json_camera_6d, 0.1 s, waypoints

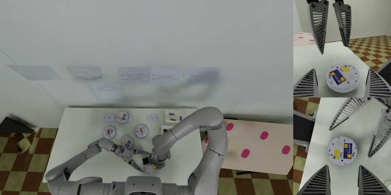R 68 449 1094, -1 49 87, -23 -85 48, 70. L -4 465 1135, 88 45 12, -36 82 -44, 119. Camera 1296, -1 -48 -87
{"right": {"position": [0.068, 0.449, 1.094], "rotation": [-0.974, 0.193, -0.116, -0.225, -0.849, 0.479], "gripper": 0.070}, "left": {"position": [-0.004, 0.465, 1.135], "rotation": [0.301, -0.343, -0.890, -0.362, 0.822, -0.439], "gripper": 0.119}}

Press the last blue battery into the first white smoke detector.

{"right": {"position": [0.073, 0.447, 1.088], "rotation": [-0.974, 0.200, -0.105, -0.225, -0.847, 0.482], "gripper": 0.072}, "left": {"position": [-0.012, 0.458, 1.125], "rotation": [0.313, -0.345, -0.885, -0.365, 0.817, -0.447], "gripper": 0.120}}
